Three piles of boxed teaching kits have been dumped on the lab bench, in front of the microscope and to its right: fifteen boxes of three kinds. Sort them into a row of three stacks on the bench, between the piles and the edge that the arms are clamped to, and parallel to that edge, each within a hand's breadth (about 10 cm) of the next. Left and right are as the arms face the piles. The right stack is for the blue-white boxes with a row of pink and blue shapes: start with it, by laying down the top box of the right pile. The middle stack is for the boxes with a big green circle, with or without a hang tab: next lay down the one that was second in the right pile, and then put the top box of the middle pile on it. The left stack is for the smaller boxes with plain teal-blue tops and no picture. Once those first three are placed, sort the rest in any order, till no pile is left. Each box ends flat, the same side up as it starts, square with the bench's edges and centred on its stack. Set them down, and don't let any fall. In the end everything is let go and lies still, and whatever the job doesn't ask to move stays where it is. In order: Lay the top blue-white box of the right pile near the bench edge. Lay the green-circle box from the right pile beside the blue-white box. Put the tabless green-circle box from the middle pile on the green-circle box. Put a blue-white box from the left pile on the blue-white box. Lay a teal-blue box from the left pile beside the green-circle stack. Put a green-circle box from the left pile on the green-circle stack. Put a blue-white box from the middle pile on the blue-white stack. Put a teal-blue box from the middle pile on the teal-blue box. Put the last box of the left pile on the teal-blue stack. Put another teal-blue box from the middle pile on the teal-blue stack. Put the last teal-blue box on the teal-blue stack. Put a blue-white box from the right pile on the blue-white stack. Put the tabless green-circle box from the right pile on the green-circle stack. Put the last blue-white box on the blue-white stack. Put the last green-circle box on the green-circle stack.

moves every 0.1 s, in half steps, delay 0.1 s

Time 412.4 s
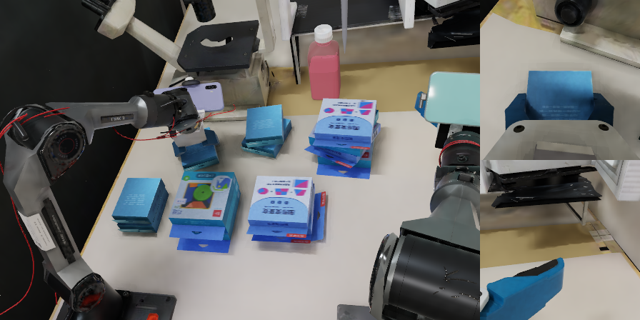C548 R574652397538529588592499460128 L434691431487582556597501522084

L500468500
L500436500500502500490
L488388483500512500490
L474346466503520497490
L448352427504528498490
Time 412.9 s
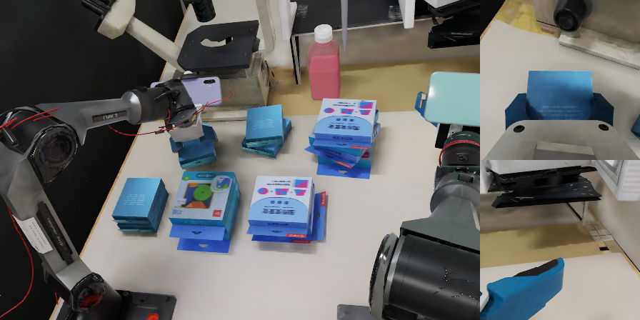C548 R574652397538529588592499460128 L434683429489583555598501518083

L422378396503532500490
L400426365500534503490
L392458354497536503490
L396494355499534502490
